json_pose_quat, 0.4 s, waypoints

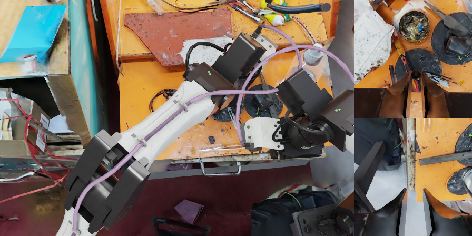R 172 -233 83, 6 18 -98, 99 -13 4, 24. L 330 -132 58, 35 -42 -83, -80 -61 -3, 13. Camera 13 58 969, 29 -6 -96, -21 -98 0
{"right": {"position": [0.172, -0.233, 0.083], "rotation": [0.046, -0.746, -0.659, -0.084], "gripper": 0.024}, "left": {"position": [0.330, -0.132, 0.058], "rotation": [0.114, 0.856, -0.429, 0.264], "gripper": 0.013}}

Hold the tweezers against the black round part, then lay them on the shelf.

{"right": {"position": [0.163, -0.234, 0.083], "rotation": [0.061, -0.747, -0.658, -0.072]}, "left": {"position": [0.325, -0.147, 0.032], "rotation": [0.132, 0.853, -0.438, 0.252], "gripper": 0.000}}
